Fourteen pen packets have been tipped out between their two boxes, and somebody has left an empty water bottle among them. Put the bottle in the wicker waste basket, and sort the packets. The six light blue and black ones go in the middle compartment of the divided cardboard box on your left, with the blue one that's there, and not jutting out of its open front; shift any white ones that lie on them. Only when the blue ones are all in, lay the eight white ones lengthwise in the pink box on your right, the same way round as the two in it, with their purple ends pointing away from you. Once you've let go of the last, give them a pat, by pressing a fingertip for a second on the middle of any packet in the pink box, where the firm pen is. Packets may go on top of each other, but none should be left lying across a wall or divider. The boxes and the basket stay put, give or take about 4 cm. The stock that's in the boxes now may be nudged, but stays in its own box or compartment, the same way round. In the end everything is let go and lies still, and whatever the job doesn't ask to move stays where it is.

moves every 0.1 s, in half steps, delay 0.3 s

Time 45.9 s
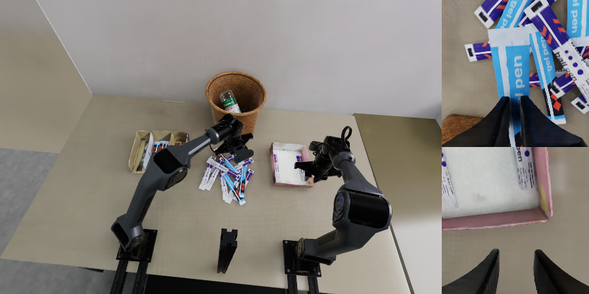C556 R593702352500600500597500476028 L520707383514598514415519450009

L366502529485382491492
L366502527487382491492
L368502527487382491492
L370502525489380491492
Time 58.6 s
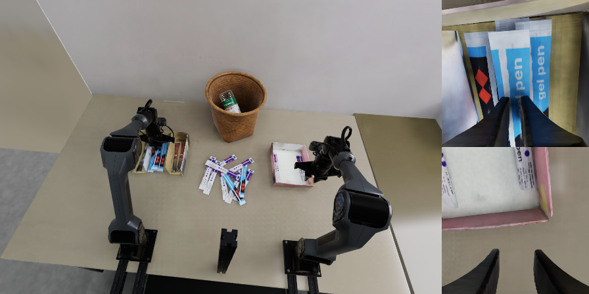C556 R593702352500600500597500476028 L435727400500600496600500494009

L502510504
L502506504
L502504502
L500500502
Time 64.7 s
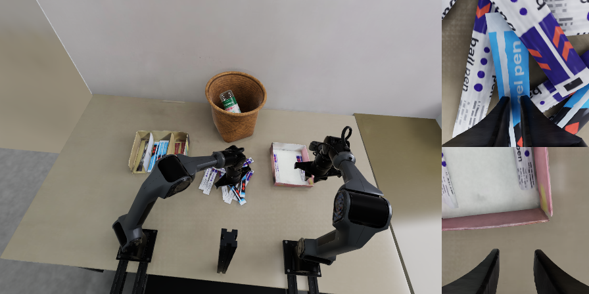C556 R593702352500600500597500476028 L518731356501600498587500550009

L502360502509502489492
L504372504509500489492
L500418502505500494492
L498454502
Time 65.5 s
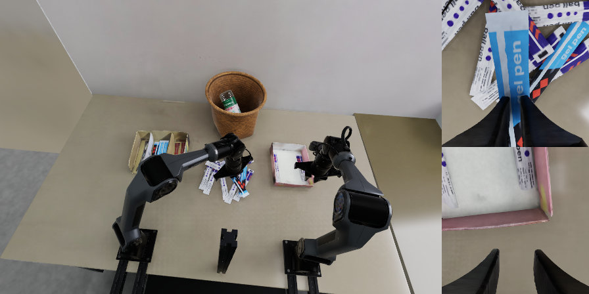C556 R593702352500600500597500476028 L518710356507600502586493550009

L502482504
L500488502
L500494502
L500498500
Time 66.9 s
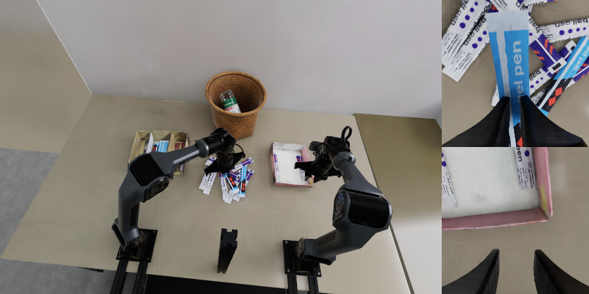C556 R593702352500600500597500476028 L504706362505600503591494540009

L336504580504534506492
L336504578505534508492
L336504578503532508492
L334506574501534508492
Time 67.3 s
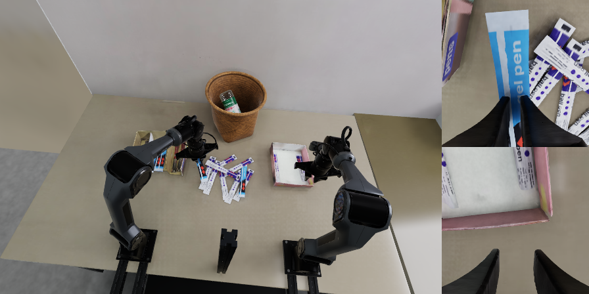C556 R593702352500600500597500476028 L476706376503600504597496524009

L334506576501534508492
L355532568497534506492
L376558559493532507492
L433596538490522503492
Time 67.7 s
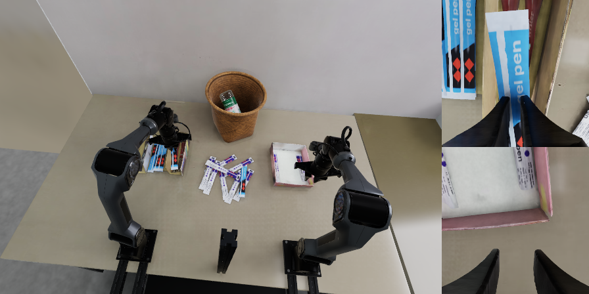C556 R593702352500600500597500476028 L449705390501600506600498508009

L478622522488512501492
L503612512492506501492
L508596505
L506560501
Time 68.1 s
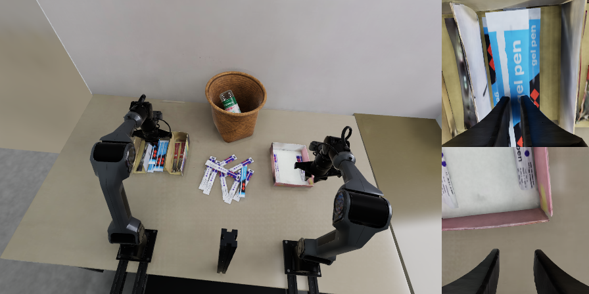C556 R593702352500600500597500476028 L434716397499600501600501495009

L504534502
L502520500
L502516498
L502516496
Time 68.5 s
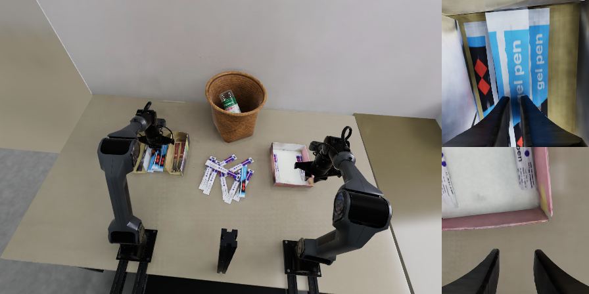C556 R593702352500600500597500476028 L435726398499600500600501494009

L504516496
L502514498
L502510498
L502504498
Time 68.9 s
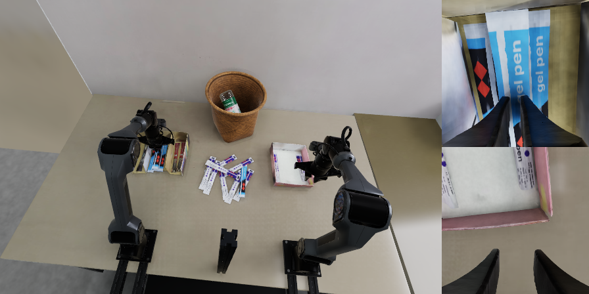C556 R593702352500600500597500476028 L435727398499600500600501494009

L502502500
hold
hold
hold
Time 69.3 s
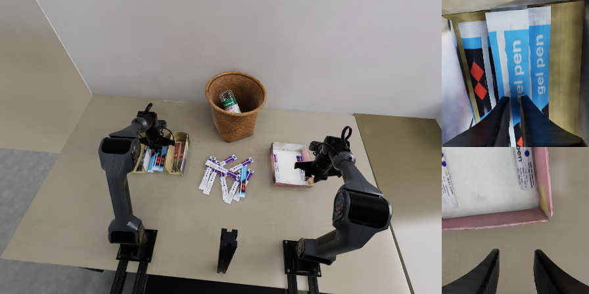C556 R593702352500600500597500476028 L435728397499600499600501494009

L500500500500500498514
L500498500500500498508
L500498500500500500505
hold
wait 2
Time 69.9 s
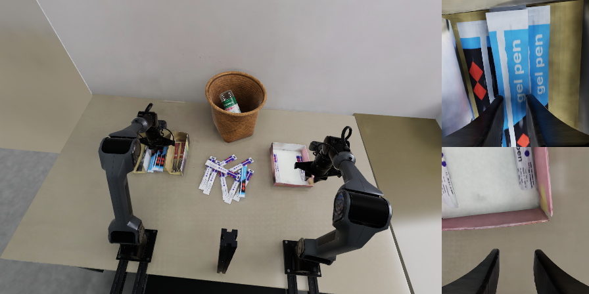C556 R593702352500600500597500476028 L435728397499600499600501493017

hold
L500468500504498500500
L500438502506498499500
L500392502510500499500
L500358502514500499500
L545378480512500497500
L589412458510502495500
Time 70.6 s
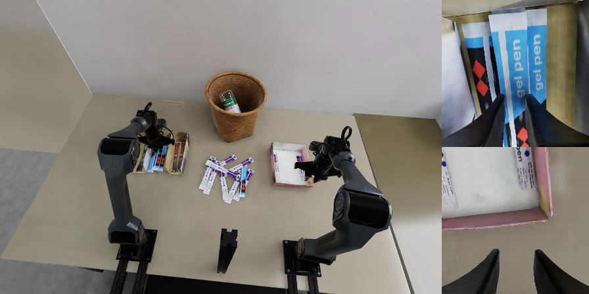C556 R593702352500600500597500476028 L435722398499600502600501493017

L631464437501504492500
L652496425497506492500
L658512421495506492500
L658514423495504492500
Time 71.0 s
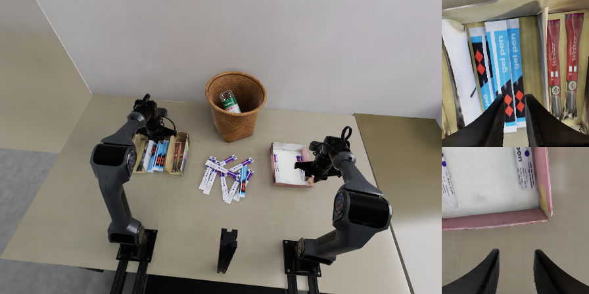C556 R593702352500600500597500476028 L446706394501600508600500491017

L659514429497504490505
L659514431497504490505
L659516429497504492505
L659522429496502494500
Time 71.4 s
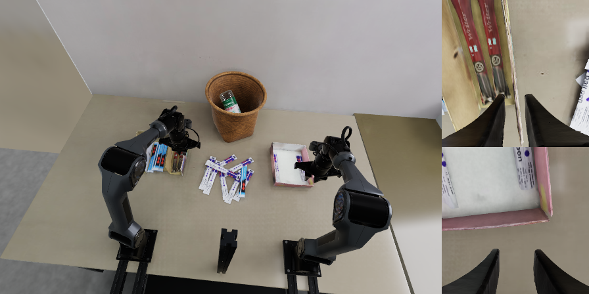C556 R593702352500600500597500476028 L472709381504600504599496486018

L659520431494500495500
L661518432494498495500
L655518431494496497500
L651518429492494497500
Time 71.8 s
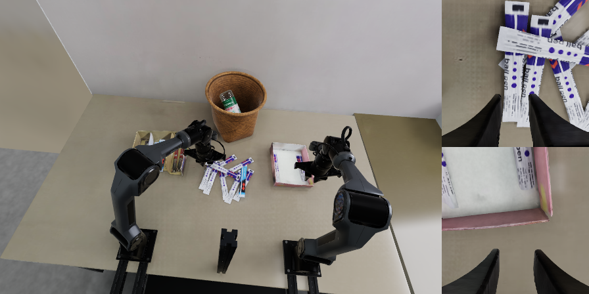C556 R593702352500600500597500476028 L501713368507600501598493482023

L617516440492494499500
L590512452492494501500
L548506472494494502500
L519500488
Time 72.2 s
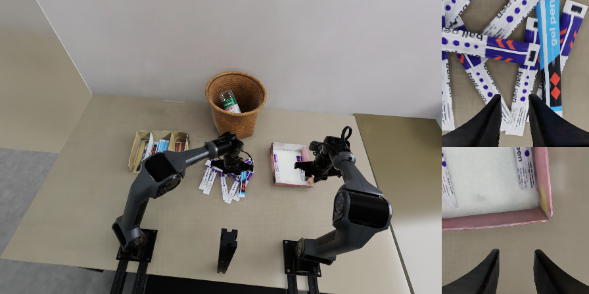C556 R593702352500600500597500476028 L524716358510600499598490483023

L502498496
hold
hold
hold
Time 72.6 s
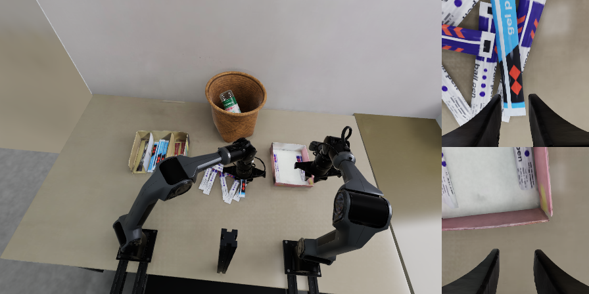C556 R593702352500600500597500476028 L530717355509600498598491484023

L499522490496498504500
L498546480493498511500
L496558480491498513500
L498560482493500513500
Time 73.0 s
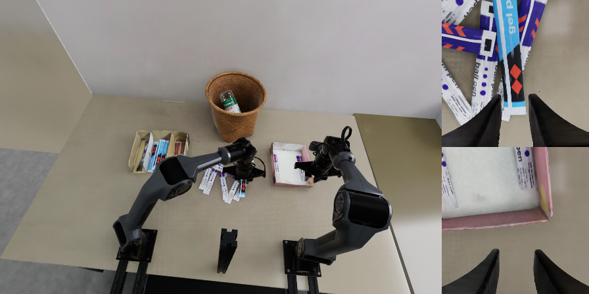C556 R593702352500600500597500476028 L529718355508600497599492485023

L501548488495500508500
L501538492497500506500
L504522496
L504510498
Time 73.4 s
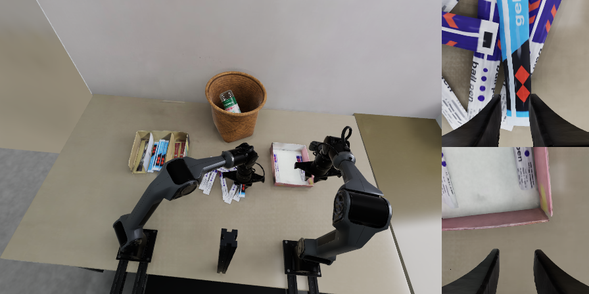C556 R593702352500600500597500476028 L528727352501600493599498487023

L504502498
L504500500
L504498500
L504500500
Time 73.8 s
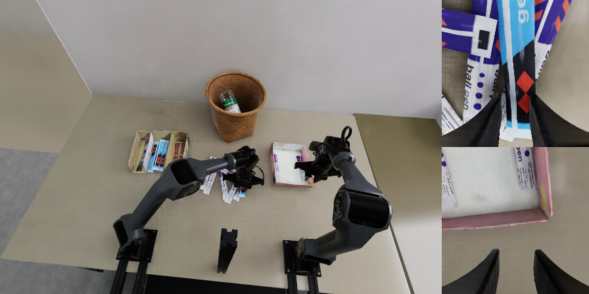C556 R593702352500600500597500476028 L528730352499600491599500487023

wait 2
L502500500500502500477
L500500500500500500477
L500484500502500498491
L500468500503500494492
L500422500509500485492
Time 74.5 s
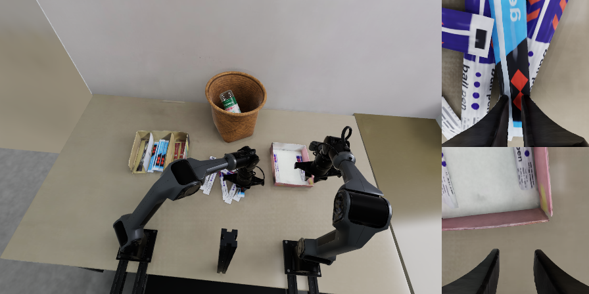C556 R593702352500600500597500476028 L529730352499600492599500487009

L500380500512500477492
L502374502512500475492
L504388502512502477492
L500434500507502487492
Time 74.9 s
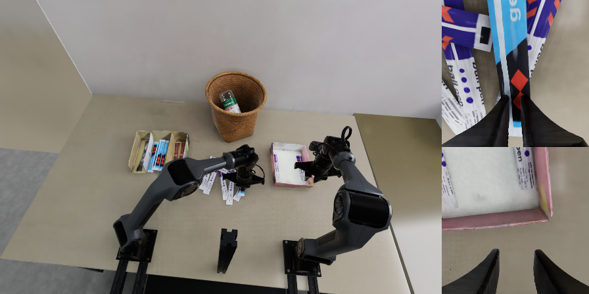C556 R593702352500600500597500476028 L528721352504600495599495486009

L496470498
L494490499
L494494499
L494494499
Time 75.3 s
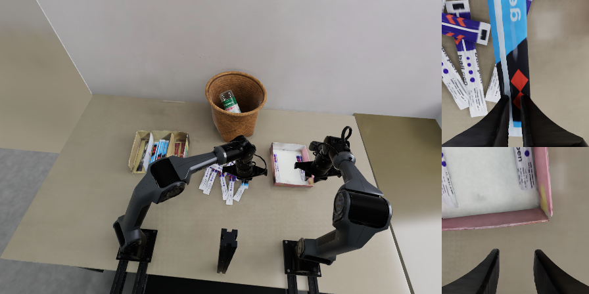C556 R593702352500600500597500476028 L530708352514599500598486486009

L494494499
L494494499
L494496499
L496498498
hold
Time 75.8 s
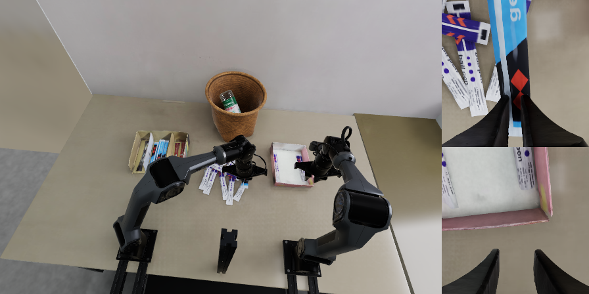C556 R593702352500600500597500476028 L530708352514599500598486486009

hold
hold
R474506504500502502500 L469500511500502502492
R448512506500504500500 L437500519502504502492
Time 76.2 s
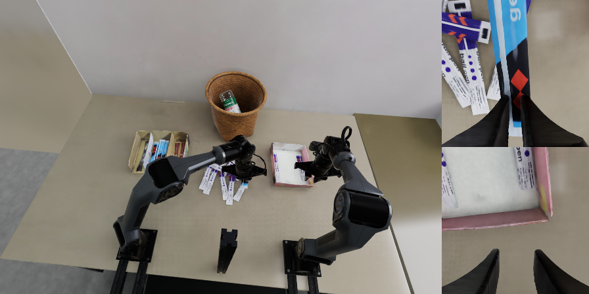C556 R593702352500600500597500476028 L529707352514599500598486485009

R403524512500508500500 L389500537504506506492
R373534517500512500500 L358500554506506505492
R355542520500514502500 L339500564508504505492
R349548521500518502500 L333500568508502505492
R345548521500522502500 L331502568509500507492
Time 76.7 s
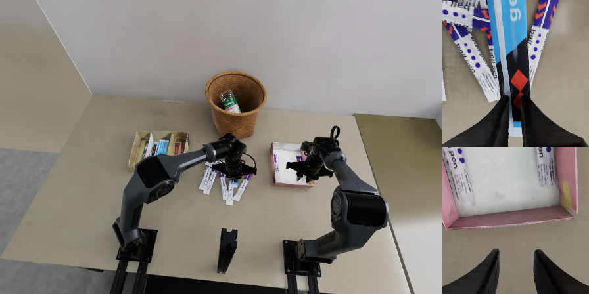C556 R580704353500600500597500475028 L513707355511599499598489483009

R344546525502526502500 L329502567509498509492
R346542529502530502500 L327502567507496509492
R350542527502532502500 L327502565505492510492
R379534522502528502500 L327502565503490510492
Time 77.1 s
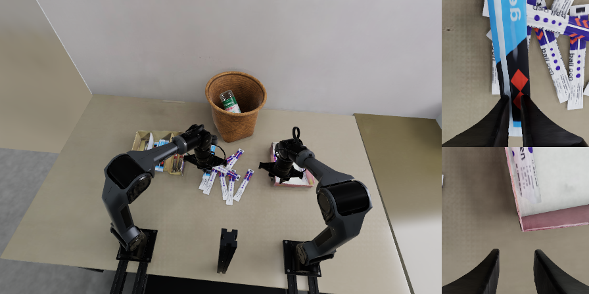C556 R556712355501600499594498467028 L485707364507600500598493484009

R407526516502524502500 L325502563503490510492
R449516510500516502500 L332516558499490510492
R475510508500510502500 L342528553497492508492
R490506505 L403570542499496506492
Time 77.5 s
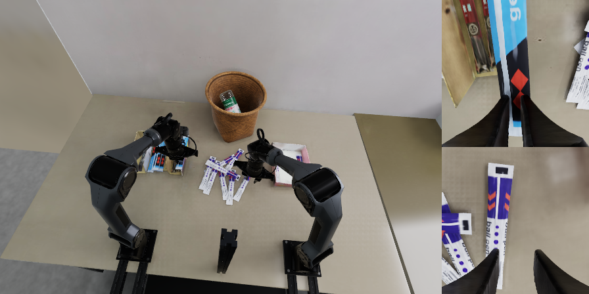C556 R535717358501600500589499454028 L457707375504600502599496490009

R494506504 L460606531
R494506502 L496606520
R494504502 L505592514
R496504502 L503554510
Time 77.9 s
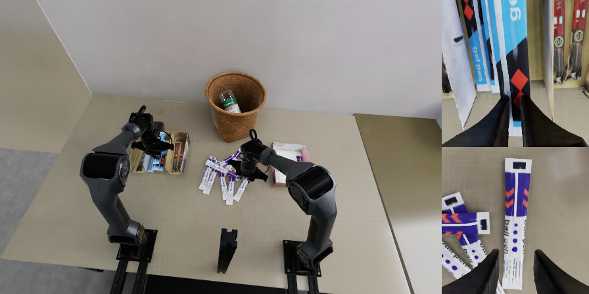C556 R532718359501600500587499451028 L438714381501600501600499495009

R496502502 L501530508
L501516506
L500512504
L498512502
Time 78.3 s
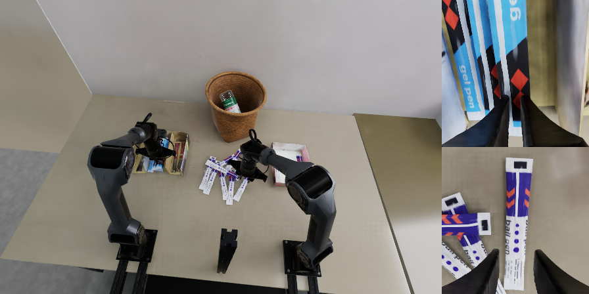C556 R532719359501600500587499450028 L439724382501600501600499494009

L498512502
L498510502
L500506502
hold
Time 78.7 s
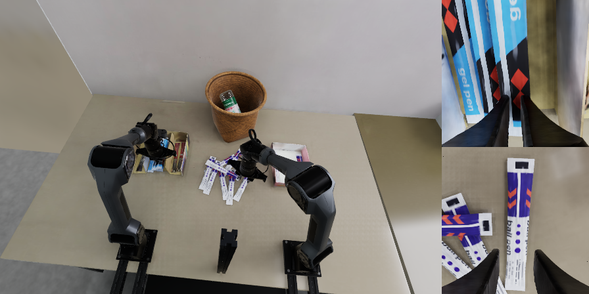C556 R532719359501600500587499450028 L439725382501600501600499494009

hold
hold
hold
R502530500 L500500500500500500514
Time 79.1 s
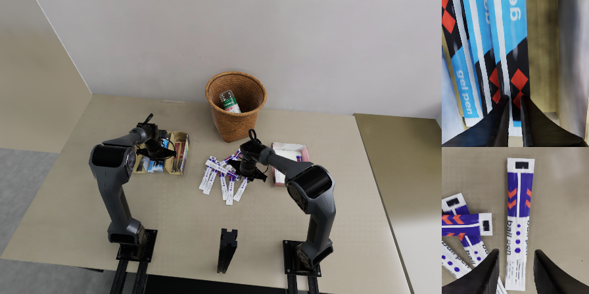C556 R532719359501600500587499450028 L439726382500600501600500494009

R504562498 L500500500500500500508
R504578496 L500478500500500500505
R505578494 L500456500
R503550494 L500420500
R504524496 L500392502
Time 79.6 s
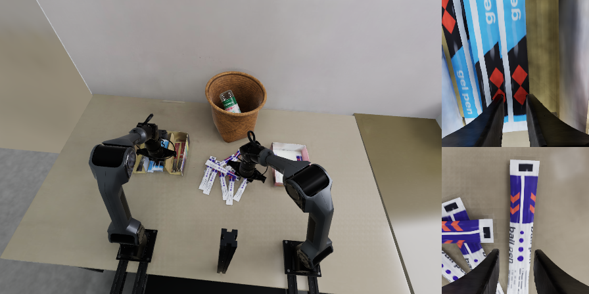C556 R532726360500600500587500450028 L439726382500600501600500494017

R503508494 L500398500
R503504494 L498416498
R503504494498500498493 L498448494
R505504494498500498493 L498470494
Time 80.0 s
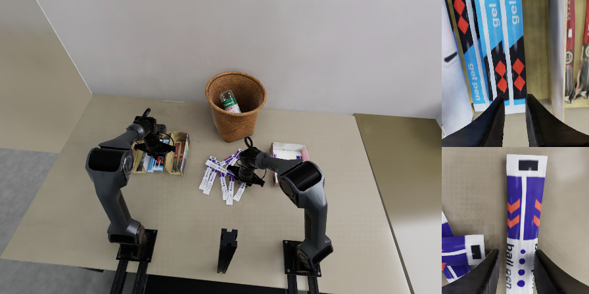C556 R532731360500600501587500450028 L439714383500600502600500494017

R505504494498500498476 L498482496
R503502494498500498479 L498484498
R504488496498500498493 L498484500
R504472496498500498493 L500484500
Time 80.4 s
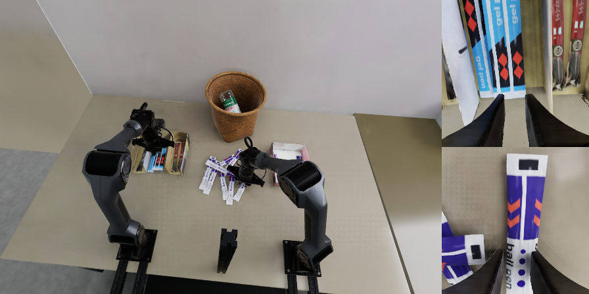C556 R532731360500600501587500450009 L439709383500600501600500494017

R502428498500500500493 L500488500
R500386500 L500492500
R499376506
R499388506
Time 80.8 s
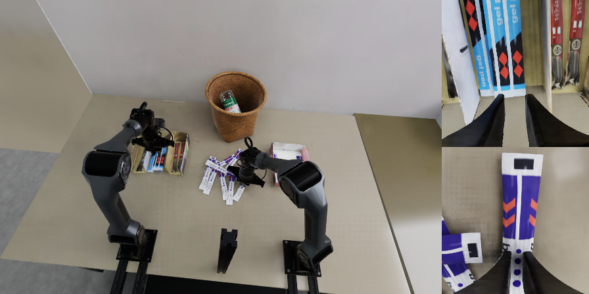C556 R532730358501600499587498450008 L439708383500600501600500494017

R502428504
R504458504
R504478506
R504482506
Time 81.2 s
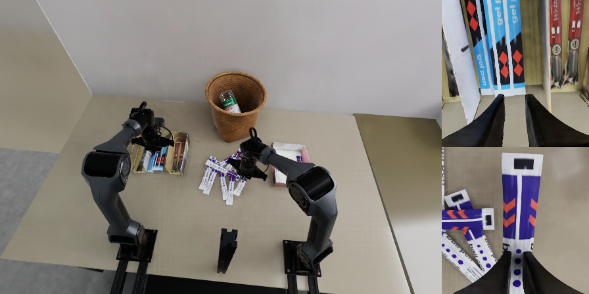C556 R531713359501600500587499450008 L439707383500600501600500494017

R503482508
R503484508
R502490506
R502496502
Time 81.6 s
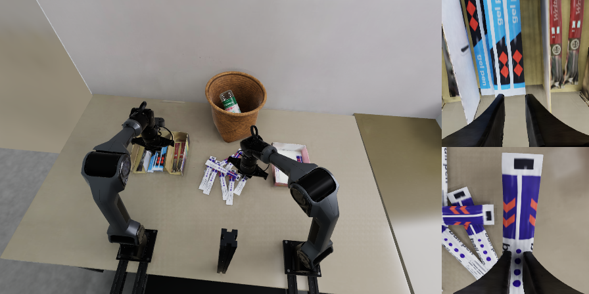C556 R531712359501600499587499450008 L439707383500600501600500494017

hold
hold
hold
R527500510500494498493 L524498496500520502500
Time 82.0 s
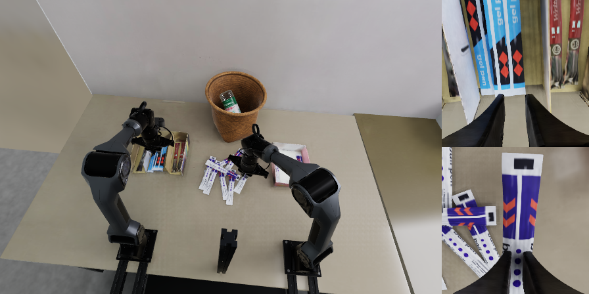C556 R531711359500600500586500450008 L439707383500600501600500494017

R554500518500488498493 L548496494500540502500
R599502532500480498493 L587492489502572504504
R630504539500474498493 L613490485502596506500
R649504548502468500493 L631494481503612508505
R655504549502466500493 L635500481503616508500
R653504553504464500493 L637512481501618510500
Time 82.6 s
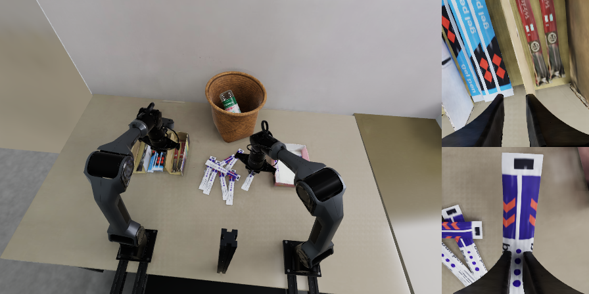C556 R545710364501600500590499456008 L451706382499600503593502463020

R653504553504462498493 L639522480499618512500
R651506558504460498493 L641534478499618514500
R653510557502458498493 L643540478499618514500
R624540544500464498493 L643548478497616514500
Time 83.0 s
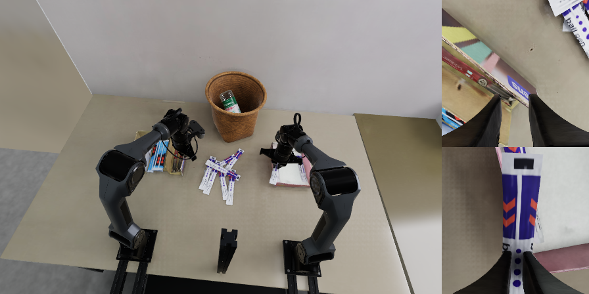C556 R570709372500600501596500472008 L475705380499600507549506413023

R593568532498468498493 L643554478497614514500
R541598515498480498493 L615550480497592512500
R509614511500488500493 L587546483497570512500
R494600504502494500493 L545532488499538508500
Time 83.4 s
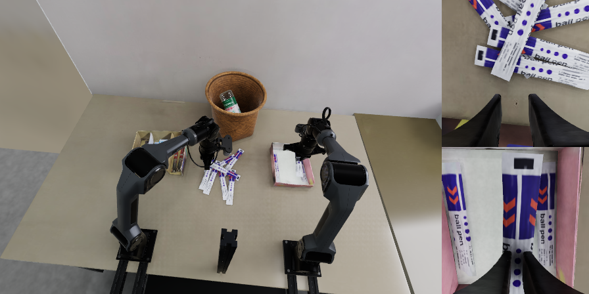C556 R592713379500600501599500490008 L500711377498600508485508401023

R492584501 L516522495499518506500
R492552503 L500514498498506504500
R492530505 L498512500
R492518503 L498514498
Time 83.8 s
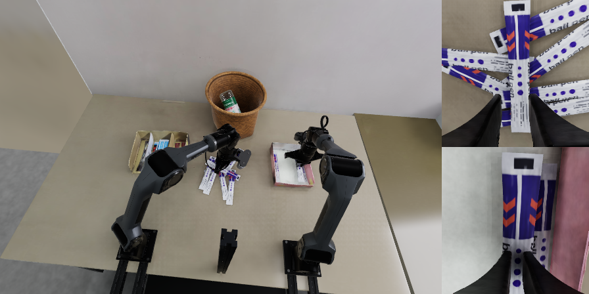C556 R594727380500600501600500494008 L511715374497600509456507411023

R492514501 L496514498
R492514501 L496512498
R494516501 L498508498
R494514499 L498504498
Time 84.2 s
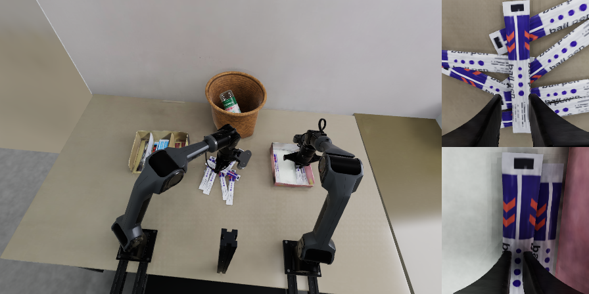C556 R594729380501600502600500494008 L511716374497600509455507411023

R496508498
R496504498
hold
hold
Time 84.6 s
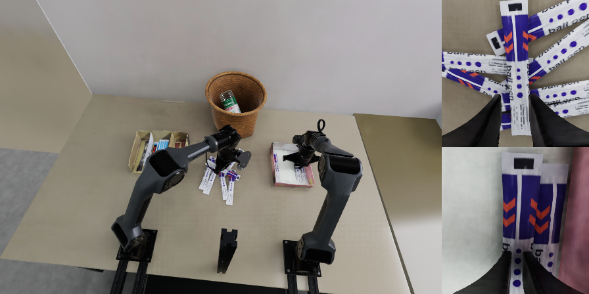C556 R594731380501600502600499495008 L511716374496600508455506411023

R498502500500500500514 L498532500494500504500
R498502500500500500511 L496564502491500509500
R500478500500500500507 L496578504493500509500
R500452500 L497574508
R500414500 L503542510
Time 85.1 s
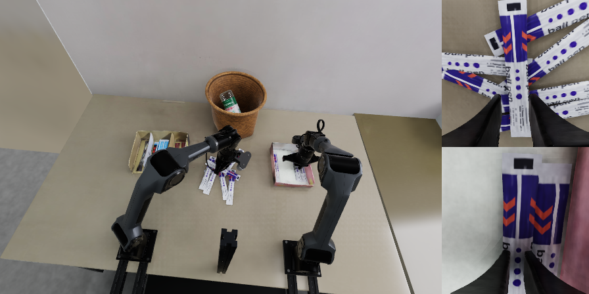C556 R594731380501600502600499495019 L511721374494600506454502411023

R500380502 L505520508
R502384504 L502504506
R502404502 L502500506
R502440498 L502500506
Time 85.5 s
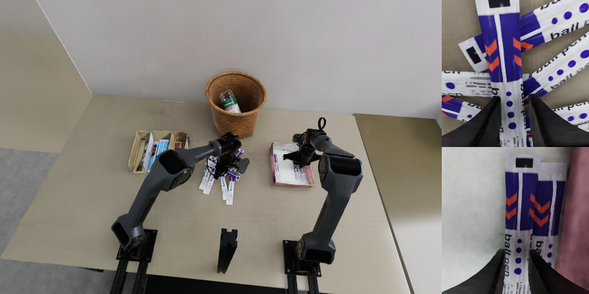C556 R594723380501600502600499495019 L510730374491599504454499411023

R502464498 L502500506
R502476500 L502500504502498498477
R502480502 L500500504502498498477
R502480502 L500490502500498498491
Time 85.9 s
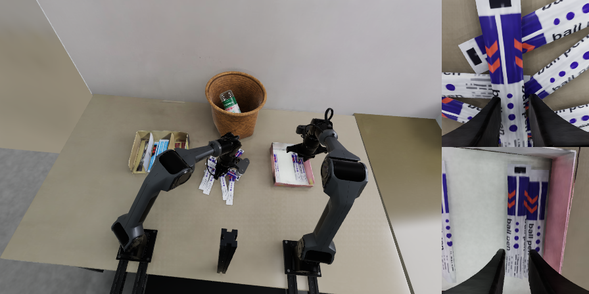C556 R594713380501600502600499495019 L510730374491600504454499411023

R502480502 L500478502500498498492
R502484502 L500450502504500496492
R502488502 L502424502507500493492
R500494500 L504414500507500491492
